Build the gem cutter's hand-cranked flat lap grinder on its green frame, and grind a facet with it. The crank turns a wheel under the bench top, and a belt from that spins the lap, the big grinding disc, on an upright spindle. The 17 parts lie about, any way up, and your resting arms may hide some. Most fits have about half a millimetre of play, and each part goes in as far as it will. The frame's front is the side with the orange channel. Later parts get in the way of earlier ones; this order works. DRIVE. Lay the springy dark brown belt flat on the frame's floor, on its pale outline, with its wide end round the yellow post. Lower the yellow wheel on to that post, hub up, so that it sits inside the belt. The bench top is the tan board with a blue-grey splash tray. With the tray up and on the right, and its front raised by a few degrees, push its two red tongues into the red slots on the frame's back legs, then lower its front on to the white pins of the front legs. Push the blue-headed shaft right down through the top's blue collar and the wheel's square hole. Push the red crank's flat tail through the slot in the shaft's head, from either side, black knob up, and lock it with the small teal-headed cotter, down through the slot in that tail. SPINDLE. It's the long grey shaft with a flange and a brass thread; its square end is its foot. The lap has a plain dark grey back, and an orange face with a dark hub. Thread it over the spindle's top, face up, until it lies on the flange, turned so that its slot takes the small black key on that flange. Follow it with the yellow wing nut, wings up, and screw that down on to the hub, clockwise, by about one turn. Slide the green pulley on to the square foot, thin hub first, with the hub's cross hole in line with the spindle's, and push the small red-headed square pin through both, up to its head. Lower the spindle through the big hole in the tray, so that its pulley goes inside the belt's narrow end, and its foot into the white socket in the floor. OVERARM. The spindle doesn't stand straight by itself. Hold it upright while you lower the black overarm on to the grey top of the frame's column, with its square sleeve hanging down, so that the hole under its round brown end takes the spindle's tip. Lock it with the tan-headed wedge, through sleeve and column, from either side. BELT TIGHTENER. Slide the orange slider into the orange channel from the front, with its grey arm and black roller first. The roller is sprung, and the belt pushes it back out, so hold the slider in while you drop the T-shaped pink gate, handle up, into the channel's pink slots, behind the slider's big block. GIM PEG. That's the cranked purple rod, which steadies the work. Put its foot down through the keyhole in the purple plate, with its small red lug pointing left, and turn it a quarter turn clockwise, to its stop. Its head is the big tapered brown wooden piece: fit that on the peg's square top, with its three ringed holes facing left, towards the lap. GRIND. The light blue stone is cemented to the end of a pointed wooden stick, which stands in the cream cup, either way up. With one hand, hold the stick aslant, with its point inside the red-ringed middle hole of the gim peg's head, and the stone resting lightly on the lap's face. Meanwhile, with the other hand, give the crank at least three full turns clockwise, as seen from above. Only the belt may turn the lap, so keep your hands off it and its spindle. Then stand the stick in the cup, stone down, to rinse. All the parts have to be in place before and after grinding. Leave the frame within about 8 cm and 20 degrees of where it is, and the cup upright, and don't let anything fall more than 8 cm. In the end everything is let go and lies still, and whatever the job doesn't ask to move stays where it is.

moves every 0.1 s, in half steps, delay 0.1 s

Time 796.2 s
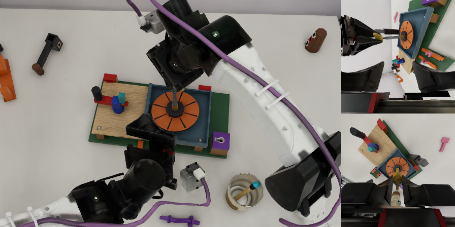C564 R509674358472591531574500567027 L494681329538538584507589456091

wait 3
R500504500
R500508500
R503514499500498500490
R504520501
R503518502500498500490
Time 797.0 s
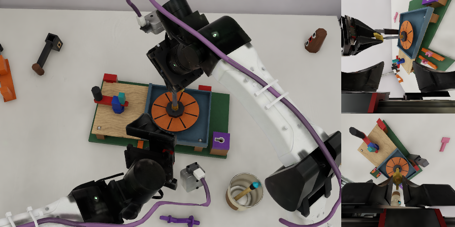C564 R509675358472591530574500567027 L494681329538538584507589456091

R502510504
R501498506
R501496506
R502488504
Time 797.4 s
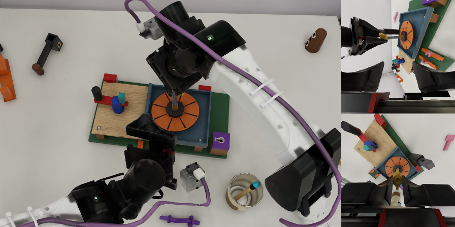C564 R509679358474592528574500568027 L494681329538538584507589456091

R504484505505498503490
R502484504505498503490
R502484504505498503490
R501484503505500503490
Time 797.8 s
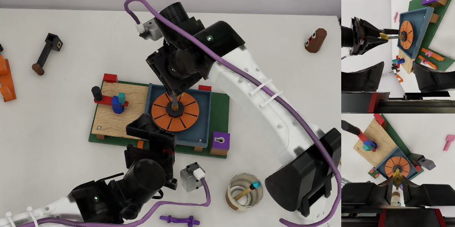C564 R509679358474592529573500568027 L494681329538538584507589456091

R502484501
R501486498
R501490498
hold
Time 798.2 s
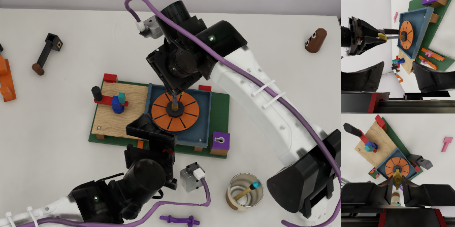C564 R509677358472591531573499568027 L494681329538538584507589456091

R500504500
R500508500
R500508500
R500508500
R500508500
R500508500
R500506500
R500506500
R500506500
R500506500
R500506500
R500506500
R500506500
R500504500
hold
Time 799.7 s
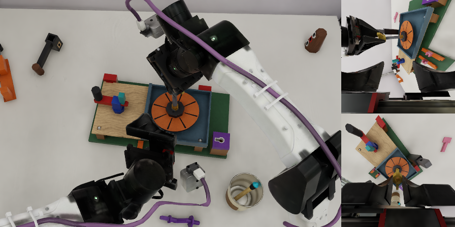C564 R509677358472591531573499568027 L494681329538538584507589456091

hold
R500504500
R500506500
R500508500498500499490
R500510500496500499490
R499512502
R500518500495500497490
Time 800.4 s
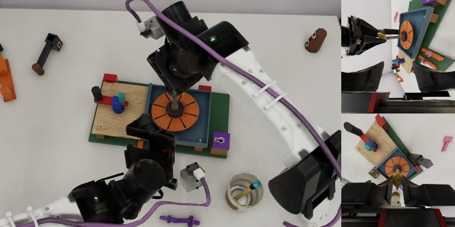C564 R509678358472591530573500568027 L494681329538538584507589456091

R502520501493500496490
R502526501492500494490
R502528501492500494490
R503522499493500496490
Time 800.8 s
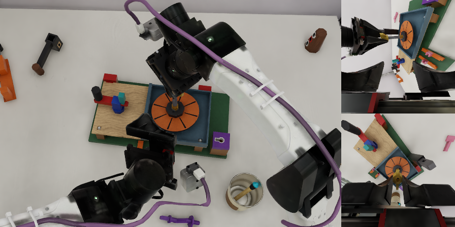C564 R509681358474592528573500568027 L494681329538538584507589456091

R504514498493500496490
R505514496493500496490
R507516497493500496490
R505520496493500496490
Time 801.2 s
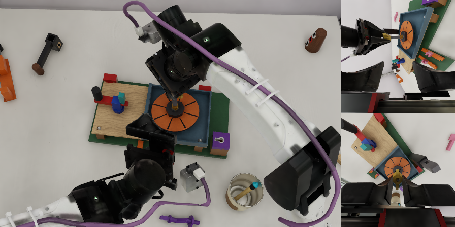C564 R509683358475593526573500568027 L494681329538538584507589456091

R507522497493500496490
R507522497493500496490
R507528497493500496490
R508534496493500496490
R507534497495500497490
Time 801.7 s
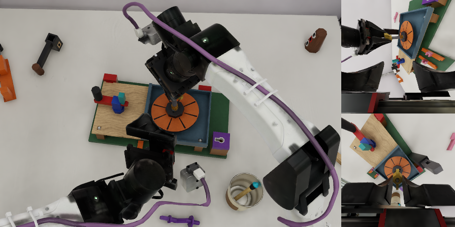C564 R509685357476594525573501568027 L494681329538538584507589456091

R504530501
R502520504
R501512506
R502506504
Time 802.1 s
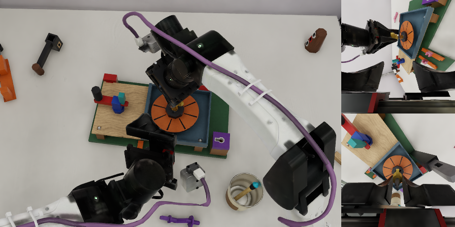C564 R510691356478595522573501569027 L494681329538538584507589456091

R502502504
R502498504
R502496504
R502492504504500505490
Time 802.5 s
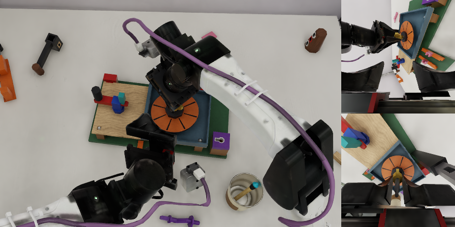C564 R510694356478595521573501569027 L494681329538538584507589456091

R504492505505500503490
R500500500500500500490
R500500500
hold
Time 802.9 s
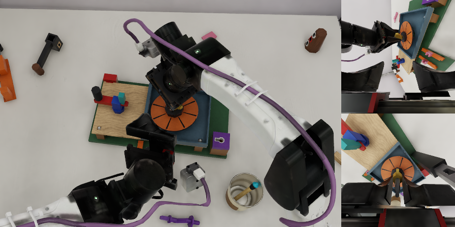C564 R510695357477595523573501568027 L494681329538538584507589456091

hold
R500500500500500500524
R500500500500500500524
R500500500500500500523
hold
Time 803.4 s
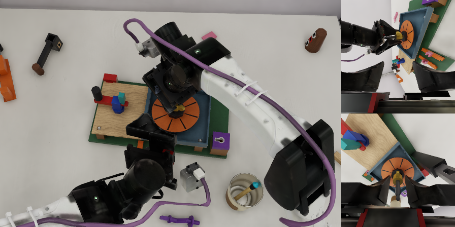C564 R510695357477595523573501568048 L494681329538538584507589456091

hold
hold
hold
R501496498
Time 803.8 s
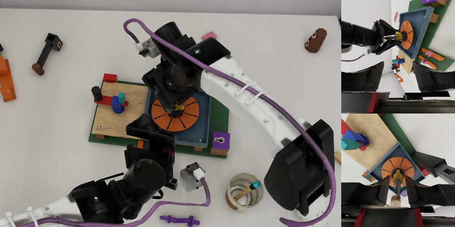C564 R510695357477595523573501568048 L494681329538538584507589456091

R502494497
R502494497
R501494498
R502494497
R501494498
R501494498
R501494498
R503494499
R501494498
R501494498
R500494500
R500494500
R500494500
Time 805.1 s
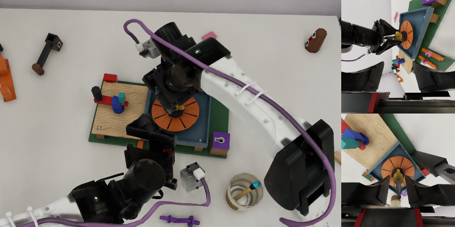C564 R510694356478595522573501568048 L494681329538538584507589456091

R499494502
R499494502
R499494502
R499494502
R499494502
R499496502
R500496500
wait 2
R505486496 L491474513496498495500
R508472491 L482448527494494491500
R512460489 L477422538490490486500
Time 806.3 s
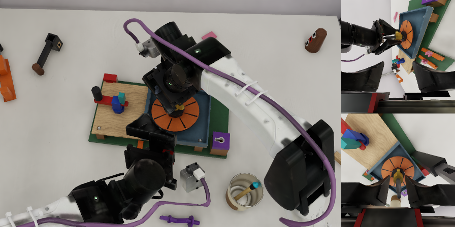C564 R510694356478595522573501568048 L494681330538540583506589454091

R509462489 L481424533494490484500
R508442491 L470432538489490476500
R508428491 L459452543483488474500
R508428491 L456462548481488475500
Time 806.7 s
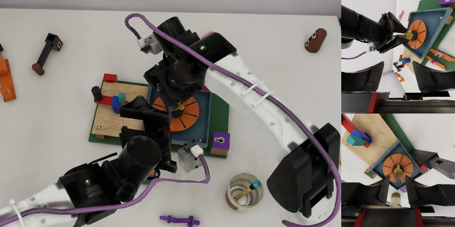C564 R511685356476594524573501568048 L490672336537541584516586451091

R508460491 L455456557483484467500
R512506486488500492500 L458462556482486462500
R511534483485500490500 L464474546483488467500
R507536490488500492500 L463480552484488466500
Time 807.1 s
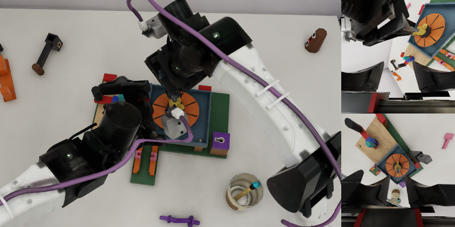C564 R511676355474593527573500568048 L483667345533542585531580448091

R502536497490500493500 L465488556484488463500
R500534500492500494500 L470496552485490468500
R500534500492500494500 L461502558484488466500
R499530502493500496500 L464504558486490464500
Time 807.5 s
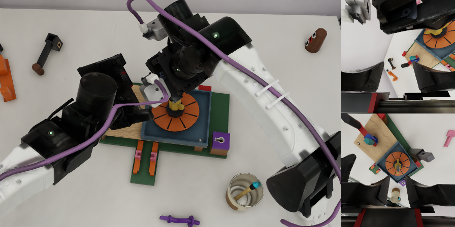C564 R512677354476594525573501568048 L476666353532543585546571447091

R500520500 L465502556487490465500
R500506500 L459502562490488464460
L461504563492490461460
L461502565495490461460
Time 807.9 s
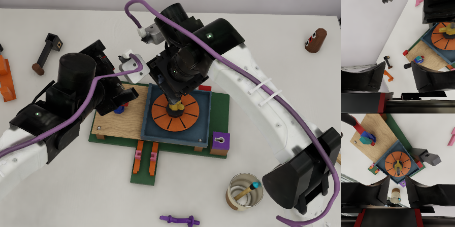C564 R512680355477595523573501568048 L467671361531546583560558445053

L456502569498490460487
L456498569502490461492
L455496571502490461500
L472486553507494468500
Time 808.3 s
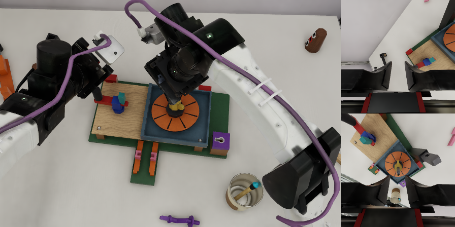C564 R512680355477595523573501568048 L458676368530547583572547448041

L469490554507494471500
L466494552508496469500
L450504560507492468500
L457500550506494473500
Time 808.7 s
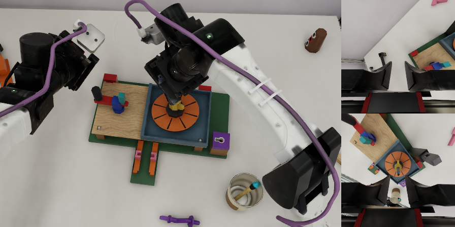C564 R512680354477595522573501568048 L450680375530545584580535452041

L459502547508494474500
L462498547511496473500
L448504552510494471500
L455504542508496477500
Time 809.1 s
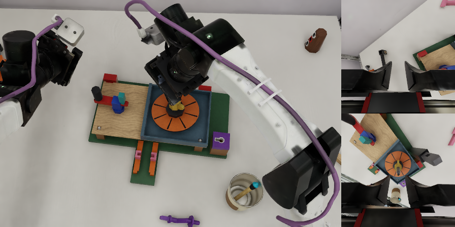C564 R512680354477595522573501568048 L443686380530543585586526456041

L453510538507496478500
L457508539510496478500
L445516543511496476500
L455512535511496481500
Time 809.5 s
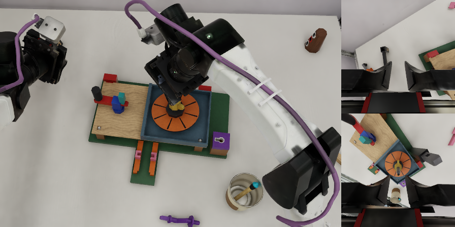C564 R512680354477595522573501568048 L436691383530542586590518460041

L452518533509496479500
L457516532511498481500
L452522533512498479500
L457522529509498482500
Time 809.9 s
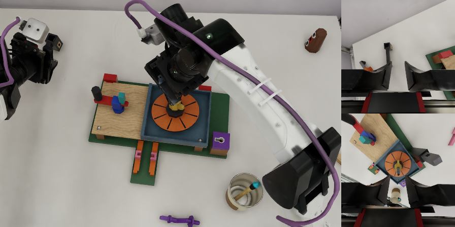C564 R512680354477595522573501568048 L428698387530540587593510464041

L464516529510498485500
L479504532512500489500
L486500532514500490500
L483498532513500492500
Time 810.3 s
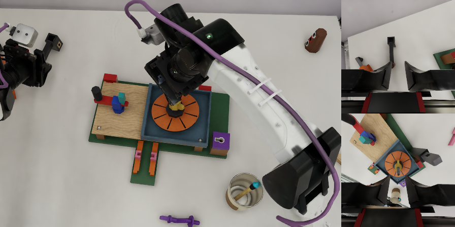C564 R512680354477595522573501568048 L423706389530539587594504466041

L481496528513500492500
L482490527512500493500
L484494523509500494500
L487496520509500494500
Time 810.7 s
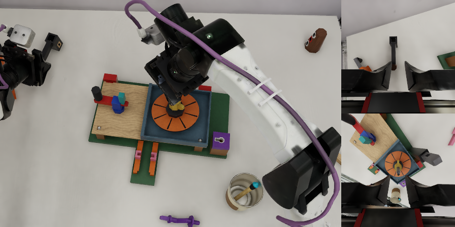C564 R512680354477595522573501568048 L421708391530537588595502468041

L487498520506500494500
L487500520506500494500
L489496517506500494500
L491492513507502497500
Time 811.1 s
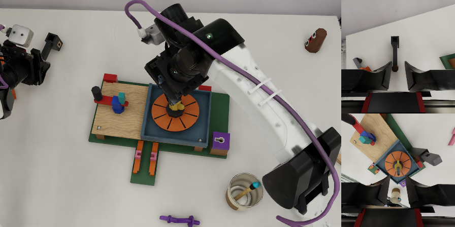C564 R512680354477595522573501568048 L420709392529536589595500468041

L492484512508502498500
L492480512508502498500
L492480512508502498500
L492480512508502498500
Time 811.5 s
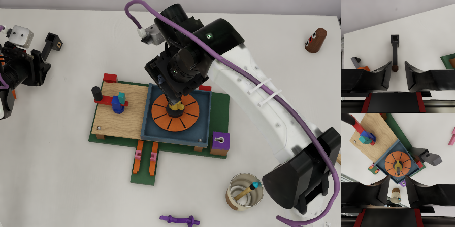C564 R512680354477595522573501568048 L420710393530536588595499468041

L492482512508502498500
L496488509506500499500
L499496504
L503502499
